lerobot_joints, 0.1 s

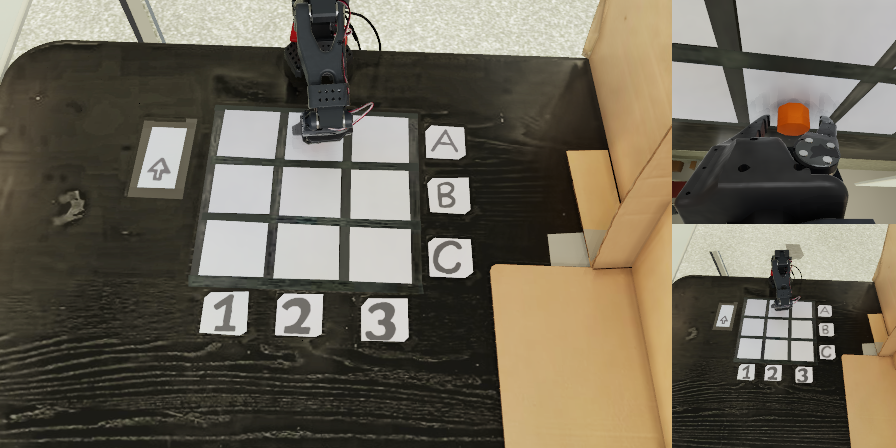R joints -11 28 12 85 -87, 124 20 17, -57 -10 -82, 20 -98 -2, 46. Camera 767 82 803, -52 -2 -85, -10 99 3
{"j1.pos": -11.2, "j2.pos": 27.8, "j3.pos": 12.4, "j4.pos": 85.3, "j5.pos": -86.7, "grip.pos": 40}

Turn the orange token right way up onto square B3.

{"j1.pos": -10.0, "j2.pos": 27.9, "j3.pos": 12.3, "j4.pos": 85.3, "j5.pos": -86.7, "grip.pos": 29}
